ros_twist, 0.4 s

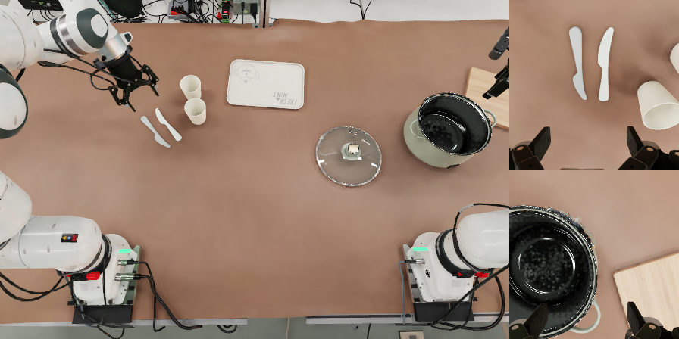R 497 -708 219, 3 0 -100, 76 -64 2, 89. L 479 416 162, -35 -30 -89, 64 -76 0, 89. Camera -93 68 1033, 36 -1 -93, -1 -100 1

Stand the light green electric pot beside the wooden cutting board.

right_twist: {linear: {x: 0.000, y: -0.001, z: -0.001}, angular: {x: 0.00, y: 0.00, z: 0.01}}
right_gripper: {position: 0.089}
left_twist: {linear: {x: 0.000, y: 0.000, z: 0.000}, angular: {x: 0.00, y: 0.00, z: 0.00}}
left_gripper: {position: 0.089}
